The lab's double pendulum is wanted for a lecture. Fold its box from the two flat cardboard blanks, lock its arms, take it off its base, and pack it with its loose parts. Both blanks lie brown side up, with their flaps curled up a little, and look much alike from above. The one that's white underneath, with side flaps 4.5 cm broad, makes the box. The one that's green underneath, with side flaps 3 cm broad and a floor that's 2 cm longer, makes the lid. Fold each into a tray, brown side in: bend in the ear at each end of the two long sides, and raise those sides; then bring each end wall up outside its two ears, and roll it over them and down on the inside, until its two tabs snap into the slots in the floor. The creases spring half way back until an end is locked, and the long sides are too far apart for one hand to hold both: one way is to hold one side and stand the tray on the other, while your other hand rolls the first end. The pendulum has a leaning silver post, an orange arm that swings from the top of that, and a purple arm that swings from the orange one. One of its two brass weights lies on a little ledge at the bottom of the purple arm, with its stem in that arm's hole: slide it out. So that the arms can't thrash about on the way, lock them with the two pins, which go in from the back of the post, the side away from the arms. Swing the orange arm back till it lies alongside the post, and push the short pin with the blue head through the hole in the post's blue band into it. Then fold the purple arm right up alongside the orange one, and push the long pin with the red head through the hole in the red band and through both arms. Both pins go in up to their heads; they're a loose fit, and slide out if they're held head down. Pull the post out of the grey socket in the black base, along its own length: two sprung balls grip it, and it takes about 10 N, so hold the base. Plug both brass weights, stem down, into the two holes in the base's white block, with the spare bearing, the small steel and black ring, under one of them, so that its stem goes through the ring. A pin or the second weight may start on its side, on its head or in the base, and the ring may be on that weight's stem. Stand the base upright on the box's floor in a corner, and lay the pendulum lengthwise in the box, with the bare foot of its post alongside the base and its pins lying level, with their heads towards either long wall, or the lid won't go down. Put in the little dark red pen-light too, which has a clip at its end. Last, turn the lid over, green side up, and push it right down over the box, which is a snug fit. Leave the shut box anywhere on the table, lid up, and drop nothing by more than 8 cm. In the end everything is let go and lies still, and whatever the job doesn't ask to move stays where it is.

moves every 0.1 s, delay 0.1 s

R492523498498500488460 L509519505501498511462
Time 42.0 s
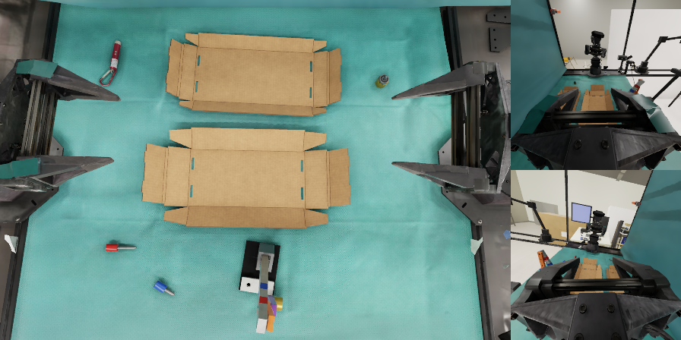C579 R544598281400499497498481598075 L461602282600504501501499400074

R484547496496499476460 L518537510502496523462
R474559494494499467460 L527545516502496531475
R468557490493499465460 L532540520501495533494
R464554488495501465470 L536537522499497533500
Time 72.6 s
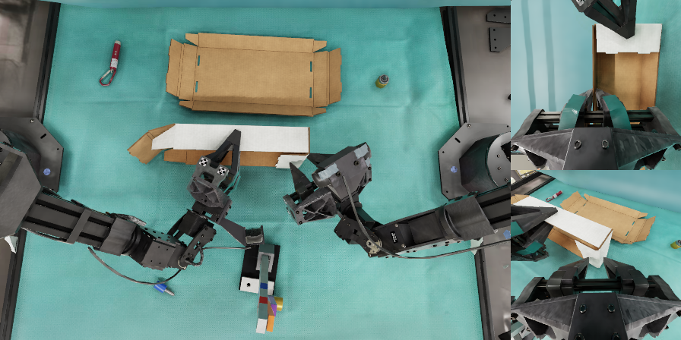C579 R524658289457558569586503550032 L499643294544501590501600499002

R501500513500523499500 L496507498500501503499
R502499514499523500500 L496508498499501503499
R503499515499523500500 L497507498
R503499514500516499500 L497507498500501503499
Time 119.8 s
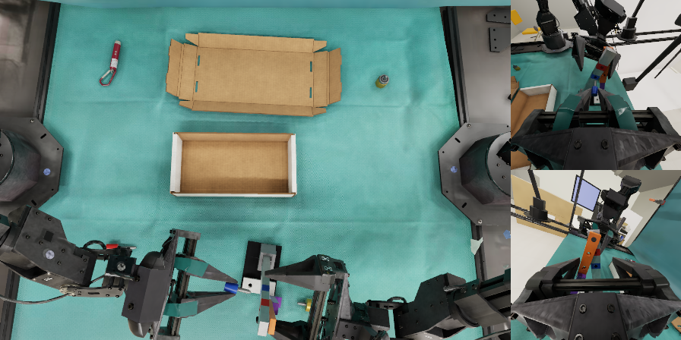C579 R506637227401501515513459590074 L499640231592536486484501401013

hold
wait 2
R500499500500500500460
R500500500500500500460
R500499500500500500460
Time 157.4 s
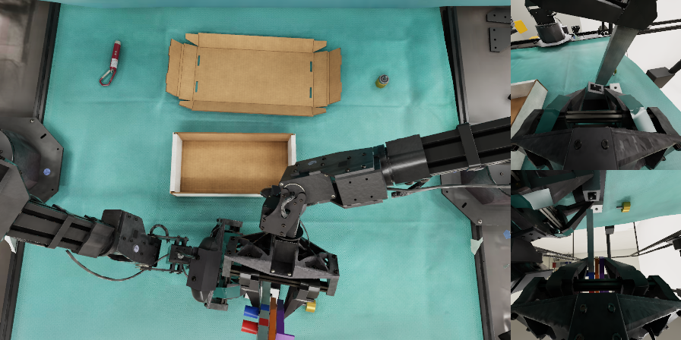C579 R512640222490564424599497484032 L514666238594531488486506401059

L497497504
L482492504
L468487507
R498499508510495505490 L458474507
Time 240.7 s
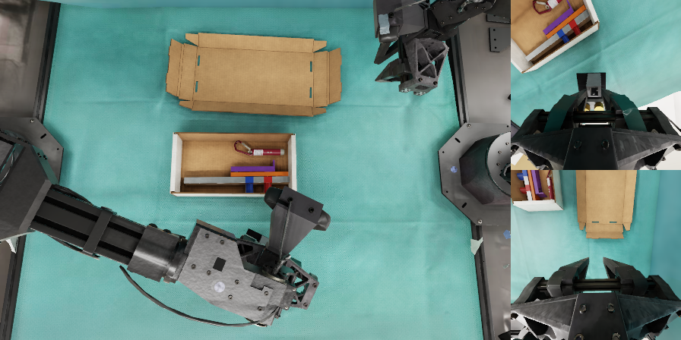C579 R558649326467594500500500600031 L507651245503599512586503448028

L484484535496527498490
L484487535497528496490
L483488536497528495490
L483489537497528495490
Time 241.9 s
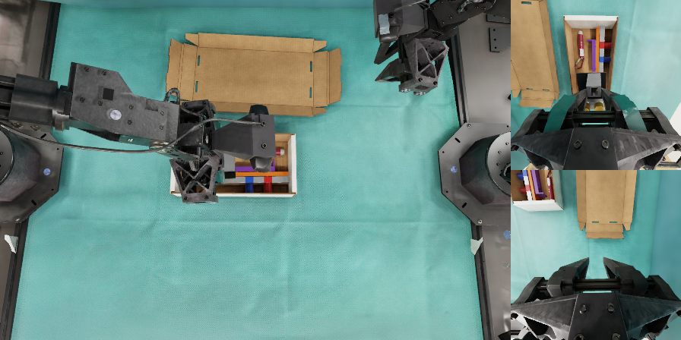C579 R558649326467594500500500600031 L487651284517599501503501400028

L496504510
L502497501
L503496497499501497490
L502497498
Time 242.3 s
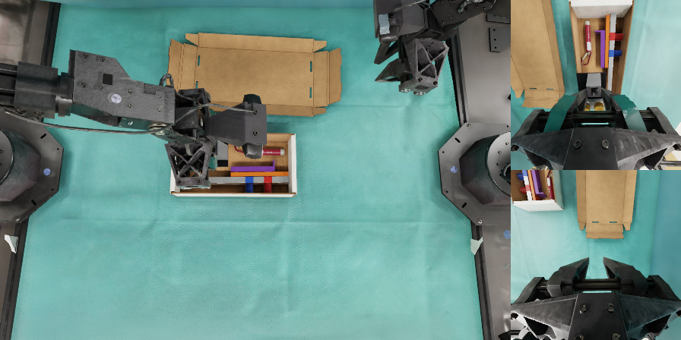C579 R558649326467594500500500600031 L484654288515599501501501400028

L503496498
L502497499
L501498500
hold
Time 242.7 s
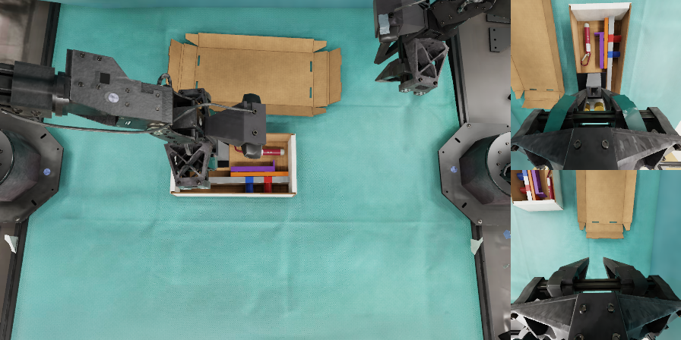C579 R558649326467594500500500600031 L485653288517599501501501400028

hold
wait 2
L499508500
L497516500499501501490
L497520500
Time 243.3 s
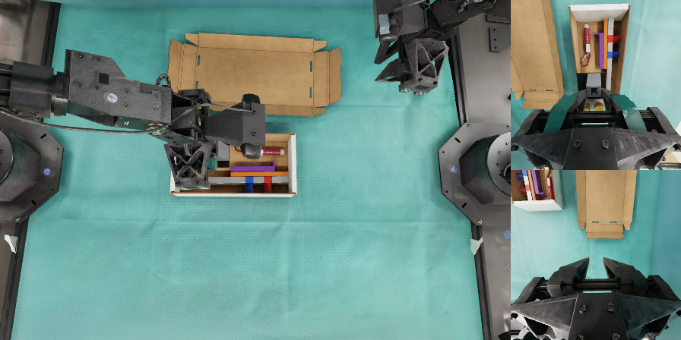C579 R558649326467594500500500600031 L485653288518598501501500400028

L498523499
L498519501
L498513501
L495511503
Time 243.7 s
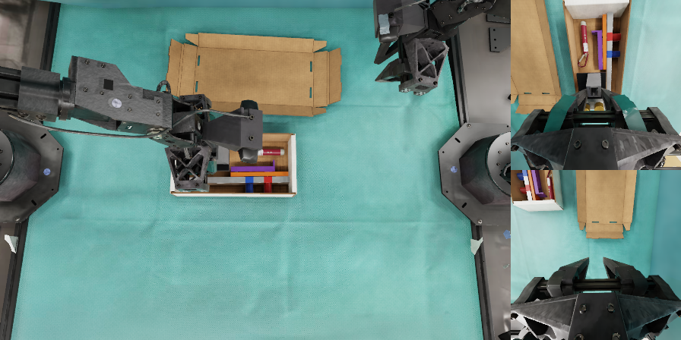C579 R558649326467594500500500600031 L484657287519598500499500400028

L492510505
L492511506
L493510506
L495511504
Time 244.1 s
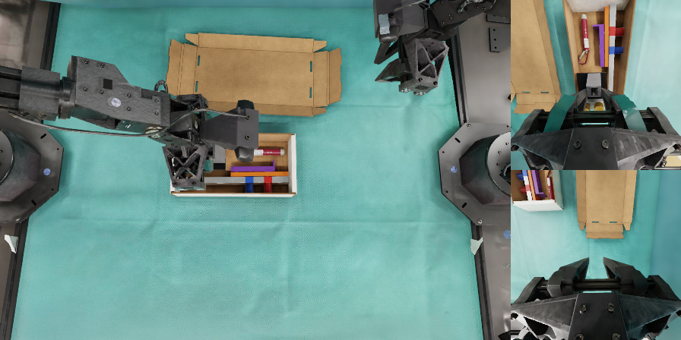C579 R558649326467594500500500600031 L482660288518598500499500400028

L496513503
L496514502
L496516502
L497517501
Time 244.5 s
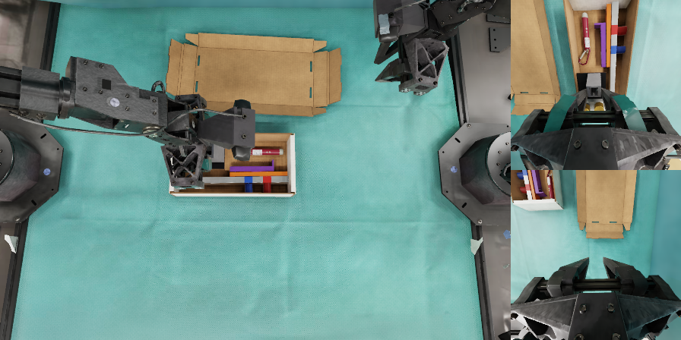C579 R558649326467594500500500600031 L482661289519598500499500400028

L496518501
L497515501
L497516500
L497517500
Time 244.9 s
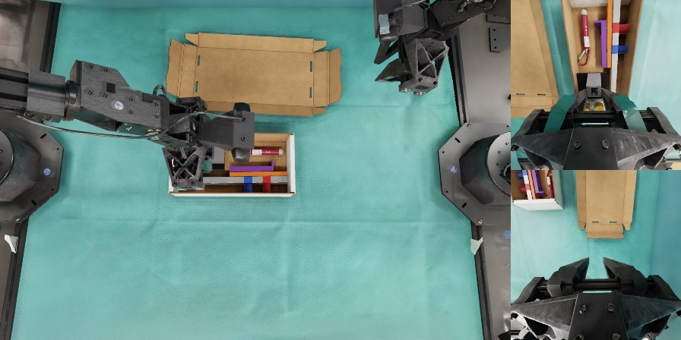C579 R558649326467594500500500600031 L482664289519598500500500400028

L497516501
L497512501
L497510501
L497508501
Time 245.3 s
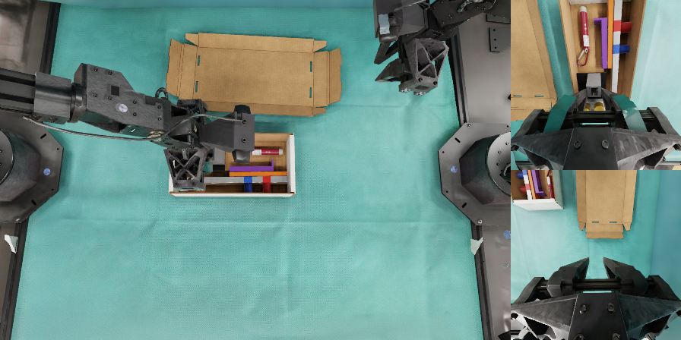C579 R558649326467594500500500600031 L482666289519598500500500400028

L497508501
L497509501
L497507500
L498504501
L498503501
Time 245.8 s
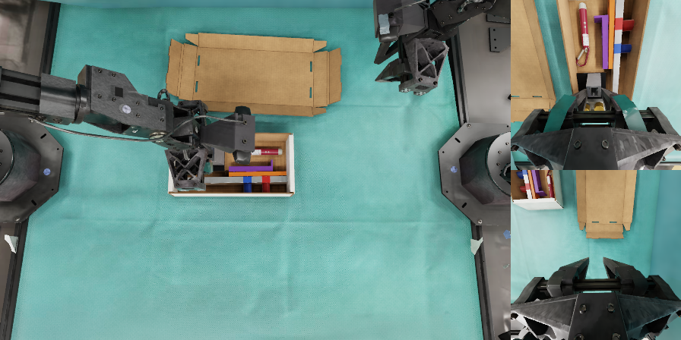C579 R558649326467594500500500600031 L482668289517598500500500400028

L499501501
L499500500
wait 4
R501500500500500500469 L500500500500500500514
R500500500500499500469 L501499500500500500506
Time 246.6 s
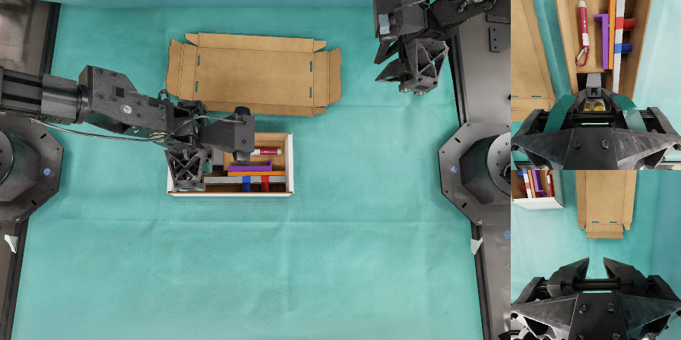C579 R558649326467594500500500600018 L481668289517599500500500400029

R500499501500500500482
R500499501
hold
hold
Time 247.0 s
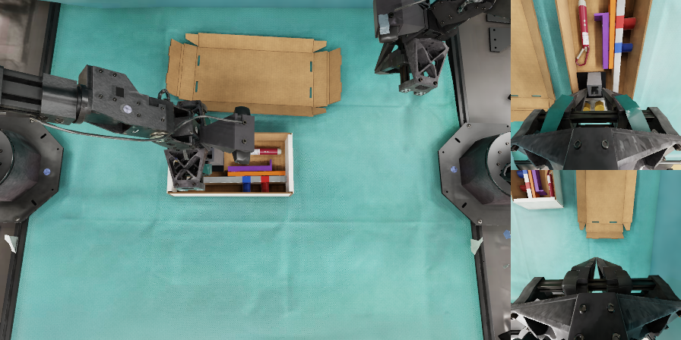C579 R558649326467594499500501600000 L481668289516599499500499400034

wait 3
L501490498
L501481497
L503461496
L505445495500499498500
L511456515498497497500
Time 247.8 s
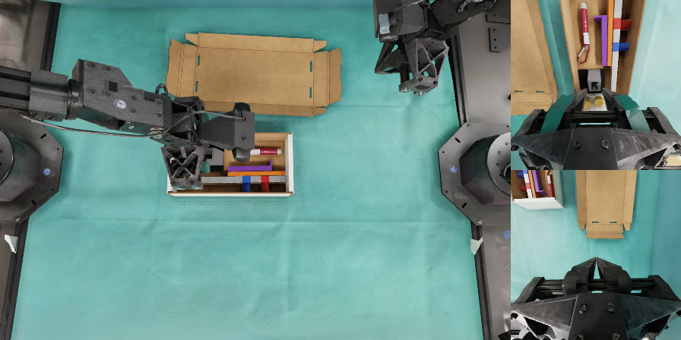C579 R558648326467594499500500600000 L480659289515599499501499400034

L517474535496495498500
L520489554494493497500
L521496559492494497500
L521499558491497496500
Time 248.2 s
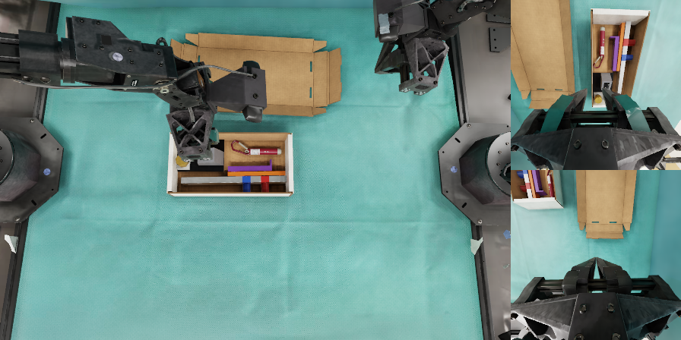C579 R558648326467594500500500600000 L486653303518598494506493400034

L522499557491498494500
L522498557493499492500
L522498557493500490500
R478506502502498500500 L523498557494502489500
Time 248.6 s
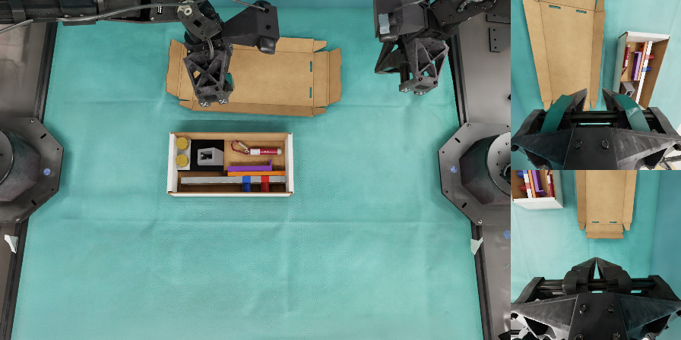C579 R558648326467594500500500600000 L493653323525596485505484401034

R455511504505497500500 L523496558495503487500
R437511504508498503500 L523499557497504486500
R431509503510499506500 L523502556497504486500
R432510505510501508500 L520512549497502490500
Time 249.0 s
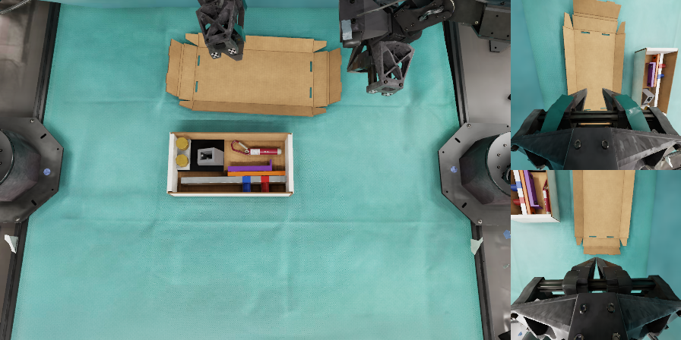C579 R540652328465593507499493600000 L500655344538590480497479402034

R433512506509502508500 L517518543498500493500
R448526504505502504500 L512511525499500496500
R463538502501502500500 L508501511
R480528501 L506494502
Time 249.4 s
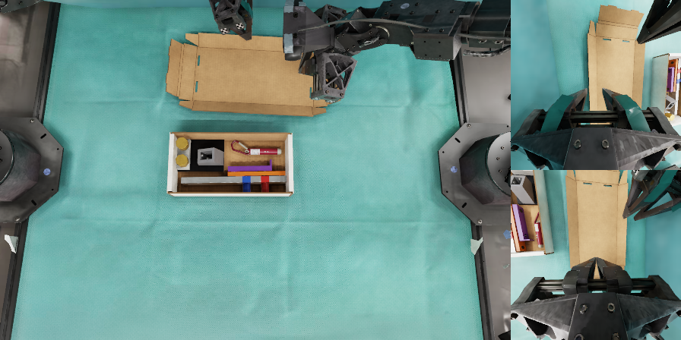C579 R521661329461591513503486599000 L503661355541588478496477403034

R491512500 L504494500
R495500500 L505493499
R497498499 L504494499
R497498498 L503494500
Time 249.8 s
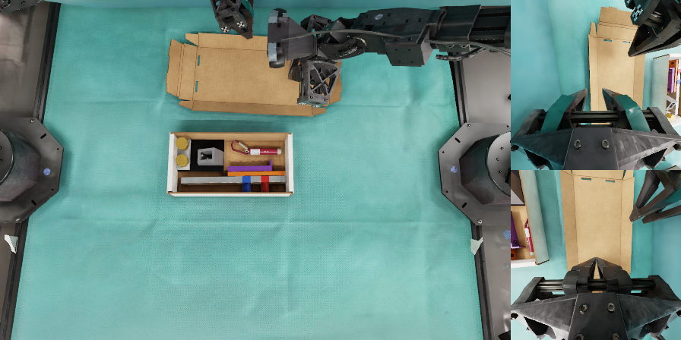C579 R520664330461591513503487599000 L503661355542588478496477403034

R497498498 L502496499
R498499498 L502495500
L501496500
L501498500
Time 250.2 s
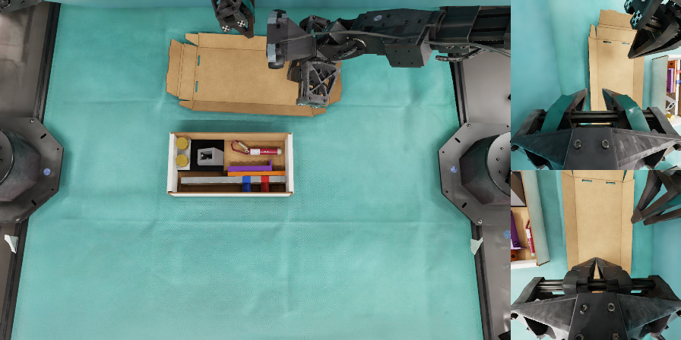C579 R519664329461591514503486599000 L504660355543588478495477403034

L501497499
L501498499
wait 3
R499506498501501500500 L500509499
R499512496 L500518499499499500500
R501519494500502499500 L498527497
R503524493 L496536496497499501500
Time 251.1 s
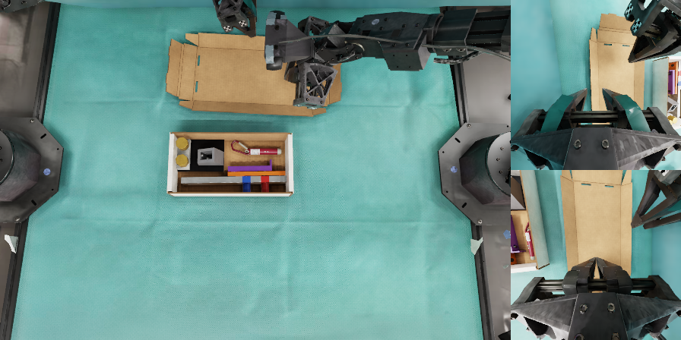C579 R518665329460590516505485599000 L505661355545587479495479402034

R504519495 L495532495497500502500
R505516496 L495523496497500503500
R505515497 L495515497498499502500
R505516498 L495514497498499502500
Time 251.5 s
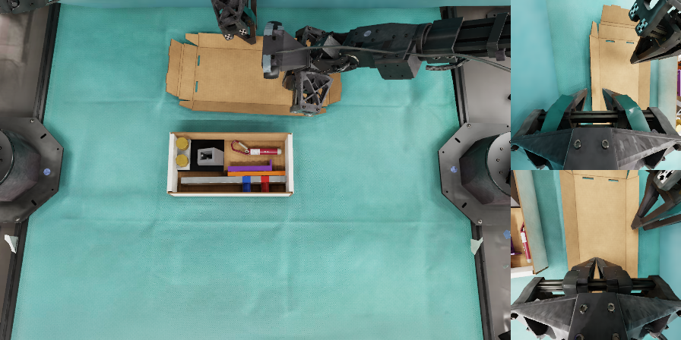C579 R517670328460590516505485599000 L505666355545587478495478403034

R506516498 L495513497498499502500
R506515498 L495512492498500503500
R505514498 L496509488
R506515498 L497505488
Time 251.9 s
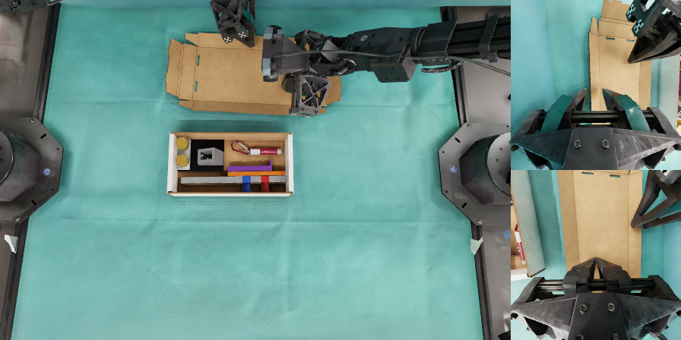C579 R517671328459590516506485599000 L504668353544587477496477403034

R507514497 L499502492
R509515497499500497500 L500499492506500500500
R509513497499500497500 L502497491511500499500
R510514496498500496500 L503495491512500499500
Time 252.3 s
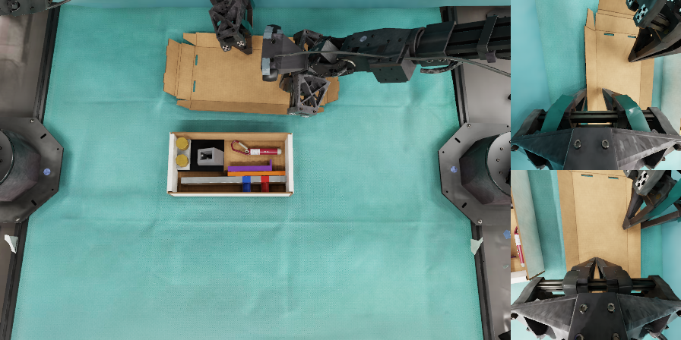C579 R516671329457589517506484599000 L503671352543589482497482402034

R510513496498500496500 L505495491515501499500
R511514496498501496500 L506496491518501499500
R511514496498500496500 L506495491513501498500
R510514496498500496500 L506494491506502499500
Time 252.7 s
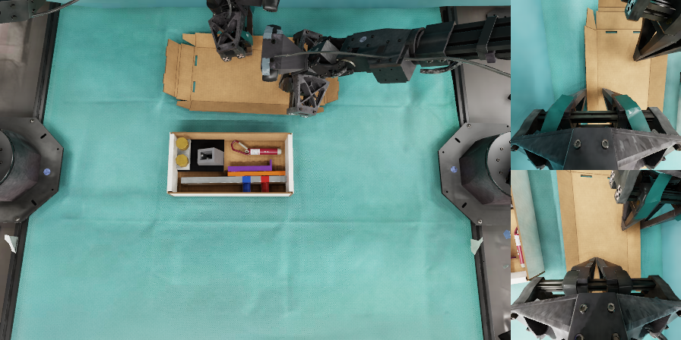C579 R516671329457589517507484599000 L503671352543590498497500400034

R510514496498500496500 L505494491
R510514496498500495500 L505494490
R511514496498500495500 L505494491
R511514496498500495500 L505494490
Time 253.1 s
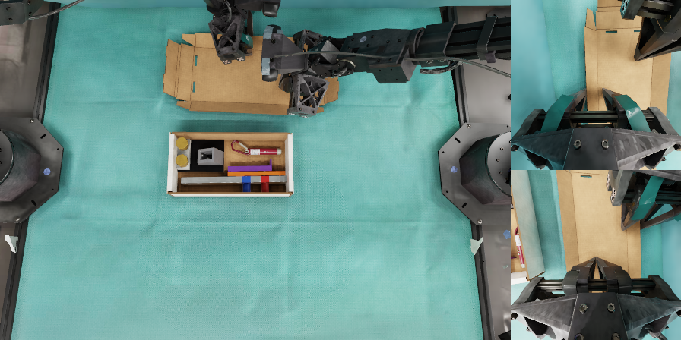C579 R516671329457589517507484599000 L503671352543590499497501400034

R511514496498500496500 L505495491
R511514496498500495500 L505497492
R511514496498500495500 L504499494
R511514496498500495500 L502500496
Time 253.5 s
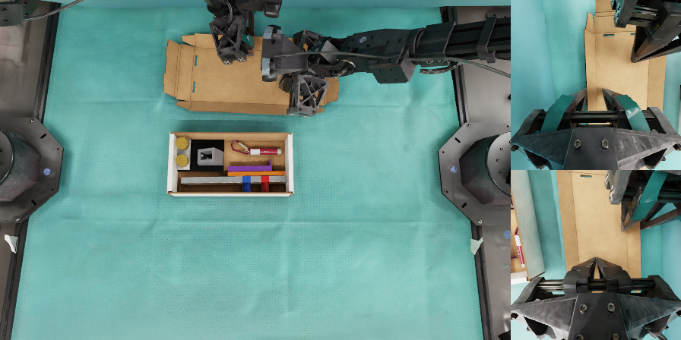C579 R516671329457589517507484599000 L504670351544590499496501400034

R511514497498500495500 L501502496
R511515496498500496500 L502501496
R511514497498500496500 L502501496
R511514497498500496500 L501500497
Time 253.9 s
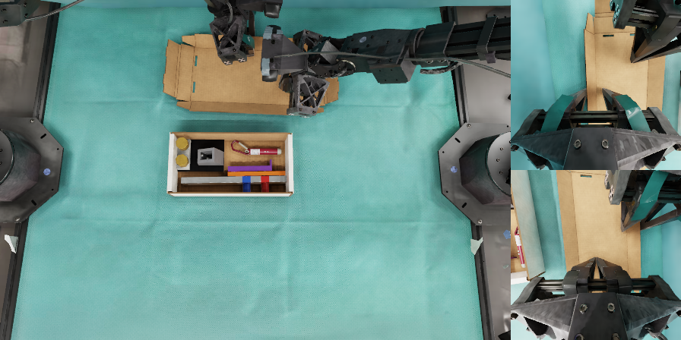C579 R516671329457589517507485599000 L504670351544590499496501400034

R511514497498500495500 L501501497
R510513497499500496500
R511515496499500495500
R511514497498500495500 L498502501
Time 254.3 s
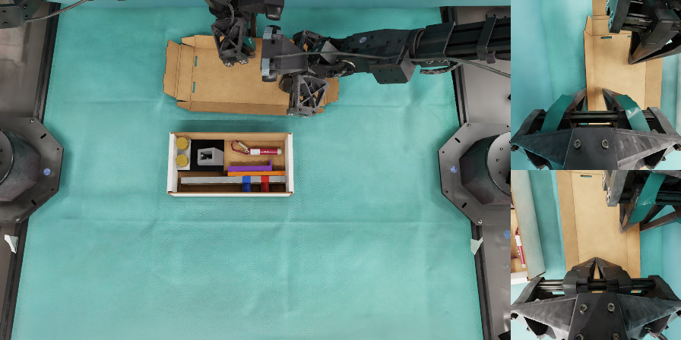C579 R516671328457589517507484598000 L505669349544590499495501400034

R512514497498500496500 L498502502
R511514497498500496500 L498502502
R511515497498500495500 L499501501
R511514497498500496500 L498502502
